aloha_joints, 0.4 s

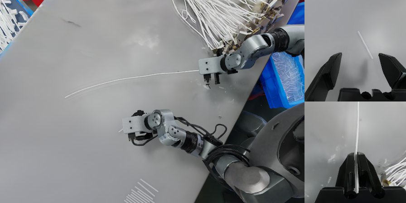R joints -65 -53 48 -17 84 74 -25, 281 -105 82, 39 15 -91, 74 -63 21, 3. L joints -45 -2 30 -2 -41 61 74, 329 233 57, 36 46 -81, 79 -62 1, 65. Camera 245 226 773, 14 -15 -98, -73 -68 0
[-0.794, -0.033, 0.527, -0.032, -0.709, 1.057, 1.284, 0.79, -1.136, -0.918, 0.841, -0.304, 1.461, 1.298, -0.440, 0.03]

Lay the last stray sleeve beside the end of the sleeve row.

[-0.860, -0.007, 0.479, 0.359, -0.520, 0.653, 1.112, 0.27, -1.268, -0.607, 0.863, 0.071, 1.511, 1.311, -0.663, 0.00]
